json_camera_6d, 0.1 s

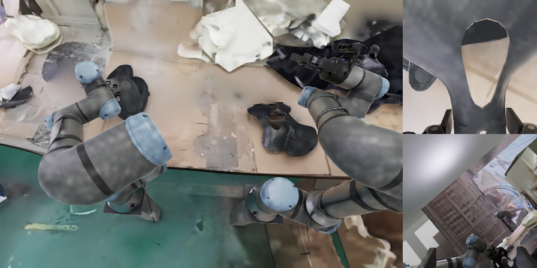R 309 -253 682, -94 -31 -13, -1 -36 93, 88. L -475 -142 979, -33 21 92, 27 96 -12, 63. Camera 959, 2 -46 -89
{"right": {"position": [0.309, -0.253, 0.682], "rotation": [0.334, -0.880, -0.338, -0.010, -0.362, 0.932], "gripper": 0.088}, "left": {"position": [-0.475, -0.142, 0.979], "rotation": [0.906, -0.209, 0.368, 0.268, 0.956, -0.118], "gripper": 0.063}}

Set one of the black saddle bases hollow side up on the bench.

{"right": {"position": [0.299, -0.259, 0.677], "rotation": [0.323, -0.876, -0.359, -0.166, -0.426, 0.889], "gripper": 0.088}, "left": {"position": [-0.464, -0.147, 0.971], "rotation": [0.859, -0.365, 0.360, 0.408, 0.912, -0.048], "gripper": 0.023}}
